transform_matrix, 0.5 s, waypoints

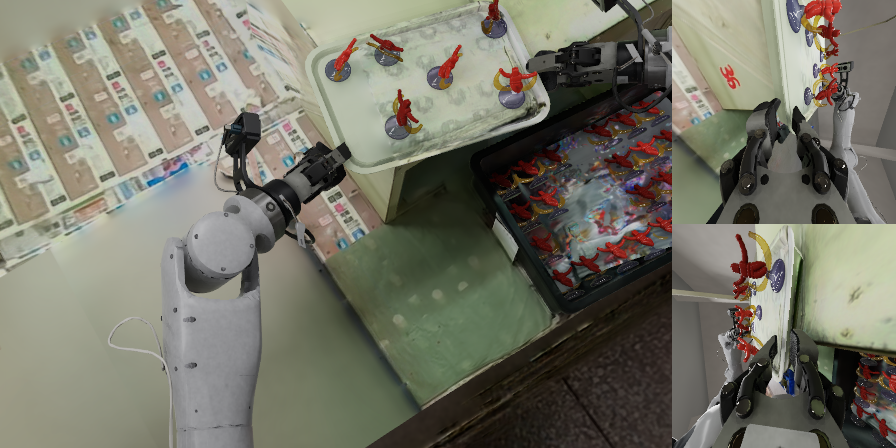R 553 -488 307, 63 67 -39, -4 -47 -88, 17. L 592 -176 305, 25 -89 -38, -20 -43 88, 15. Camera 257 45 1173, 27 -18 -94, -54 -84 0
right matrix: 0.775 -0.040 0.631 0.553 -0.571 -0.473 0.671 -0.488 0.271 -0.880 -0.389 0.307; gripper: 0.017
left matrix: 0.946 -0.202 0.252 0.592 0.145 -0.432 -0.890 -0.176 0.289 0.879 -0.379 0.305; gripper: 0.015

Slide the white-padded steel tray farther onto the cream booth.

right matrix: 0.740 -0.070 0.669 0.529 -0.614 -0.476 0.630 -0.511 0.274 -0.877 -0.395 0.310; gripper: 0.016
left matrix: 0.944 -0.201 0.261 0.592 0.152 -0.436 -0.887 -0.148 0.292 0.877 -0.381 0.308; gripper: 0.016
